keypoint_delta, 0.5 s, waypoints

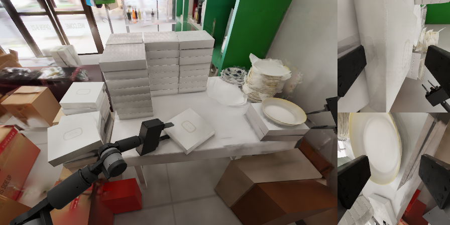R 599 443 417, -21 78 59, 27 62 -73, 55. L -3 559 457, 71 37 59, 28 -93 24, 70. Base. Head 0 44. Camera 614, 0 69 72, 100 0 0

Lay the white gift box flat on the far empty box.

R500500500499497504501503497 L480475482497472498516470513 B500500500 E500499
